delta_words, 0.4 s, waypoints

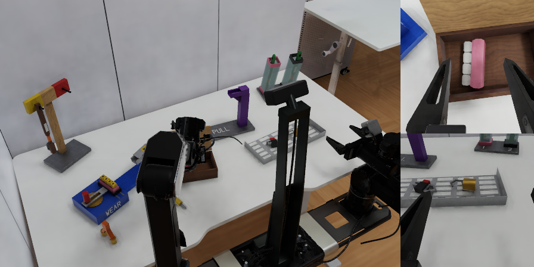R 425 809 948, -51 3 86, 86 0 51, 97. L -56 842 887, -7 72 70, 100 1 9, 54. Camera 922, -1 65 76, 100 1 0

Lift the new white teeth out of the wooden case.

L down 7 near 2 cw 4 tipleft 2 open 1
